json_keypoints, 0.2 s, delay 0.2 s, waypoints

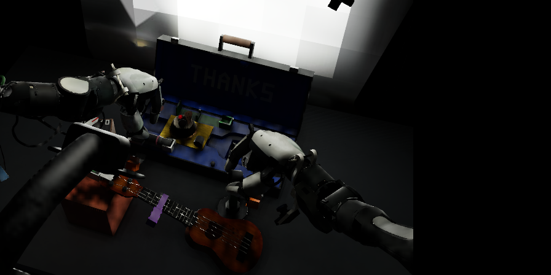R 410 -70 123, -33 92 -22, 94 34 3, 29, tips -48 -98 66, -48 -43 71, -30 -74 2, -42 -74 -12, -52 -71 -29. L 501 141 96, -8 -41 -91, 100 -7 -6, 28, tips 11 -96 77, 11 -42 79, 18 -73 14, 36 -72 6, 55 -70 -2. Camera -148 -204 938, 60 20 -77, 31 -95 0
{"right": {"points": [449.6, -180.6, 148.6, 387.1, -78.7, 122.1, 433.0, -61.9, 123.4], "thumb": [-48.3, -98.1, 65.5], "index": [-48.0, -43.5, 70.7], "middle": [-29.8, -74.3, 2.2], "ring": [-41.6, -73.7, -11.6], "little": [-52.1, -71.3, -29.4]}, "left": {"points": [511.2, 189.8, 205.3, 525.1, 139.1, 94.9, 477.7, 142.4, 97.6], "thumb": [10.9, -96.1, 77.3], "index": [11.3, -42.4, 78.6], "middle": [18.3, -72.9, 14.4], "ring": [36.3, -72.3, 5.5], "little": [55.3, -70.5, -1.7]}}

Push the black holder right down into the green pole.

{"right": {"points": [444.9, -186.5, 133.5, 389.0, -83.8, 102.2, 419.0, -72.5, 101.9], "thumb": [-48.3, -98.2, 65.6]}, "left": {"points": [510.6, 190.3, 205.6, 528.7, 139.0, 95.2, 474.5, 142.7, 98.0], "thumb": [10.9, -95.8, 77.2], "index": [11.4, -43.4, 78.3]}}
